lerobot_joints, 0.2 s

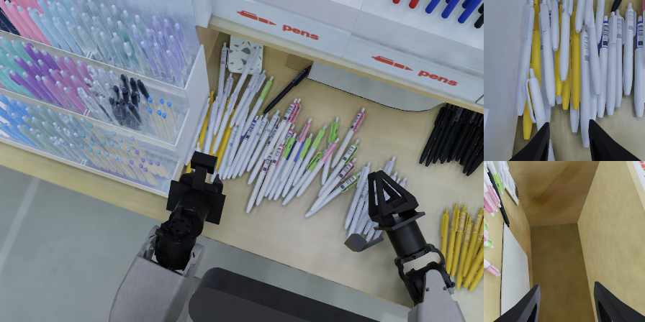R joints 22 -28 14 108 72 23 -19, 445 -108 119, 71 69 14, -8 -12 99, 47. L joints -37 2 -6 -130 6 48 -11, 358 194 49, 71 3 -71, 5 -100 0, 33. Camera 154 53 1193, 22 7 -97, 32 -95 0
{"right_j1.pos": 21.8, "right_j2.pos": -28.4, "right_j3.pos": 13.9, "right_j4.pos": 108.4, "right_j5.pos": 72.4, "right_j6.pos": 22.6, "right_j7.pos": -19.4, "right_grip.pos": 52, "left_j1.pos": -36.5, "left_j2.pos": 1.8, "left_j3.pos": -5.8, "left_j4.pos": -130.3, "left_j5.pos": 5.7, "left_j6.pos": 47.9, "left_j7.pos": -11.3, "left_grip.pos": 37}

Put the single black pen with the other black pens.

{"right_j1.pos": 19.8, "right_j2.pos": -28.9, "right_j3.pos": 15.7, "right_j4.pos": 112.3, "right_j5.pos": 73.5, "right_j6.pos": 19.7, "right_j7.pos": -7.8, "right_grip.pos": 50, "left_j1.pos": -36.3, "left_j2.pos": 3.0, "left_j3.pos": -6.3, "left_j4.pos": -130.2, "left_j5.pos": 6.9, "left_j6.pos": 47.9, "left_j7.pos": -12.1, "left_grip.pos": 26}
